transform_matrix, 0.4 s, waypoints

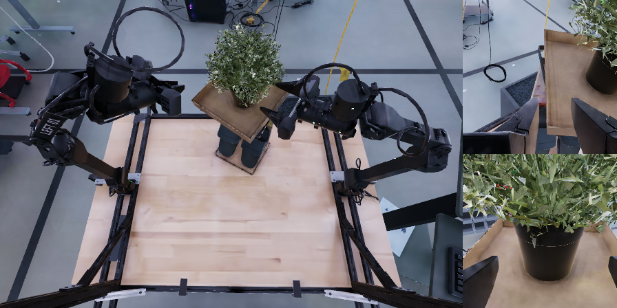R 116 -92 472, 52 84 -17, 86 -51 7, 79. L 136 149 494, 65 -63 -43, -61 -77 20, 22. Camera -251 4 931, 41 1 -91, 1 -100 -1
right matrix: 0.030 0.856 0.517 0.116 0.183 -0.513 0.839 -0.092 0.983 0.070 -0.172 0.472; gripper: 0.079
left matrix: 0.454 -0.611 0.649 0.136 -0.132 -0.766 -0.629 0.149 0.881 0.200 -0.429 0.494; gripper: 0.022

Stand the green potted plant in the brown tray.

right matrix: 0.009 0.855 0.519 0.095 0.153 -0.514 0.844 -0.126 0.988 0.072 -0.135 0.499; gripper: 0.080
left matrix: 0.454 -0.611 0.649 0.136 -0.132 -0.766 -0.629 0.148 0.881 0.199 -0.429 0.494
